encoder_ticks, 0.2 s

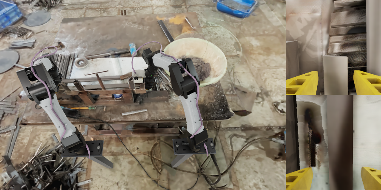R joints 26 130 101 -55 -19 -64, 389 -44 36, -5 33 -94, 100 3 -4, 59. L joints 24 126 94 -51 -19 -65, 381 522 36, -2 34 -94, 100 2 -2, 44. Camera -187 -44 849, 52 1 -85, -2 -100 -3
2339,3523,3192,1426,1837,1316,59,2327,3480,3115,1472,1836,1306,44

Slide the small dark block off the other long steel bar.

2346,3539,3354,1347,1777,1328,60,2338,3506,3250,1380,1825,1319,44
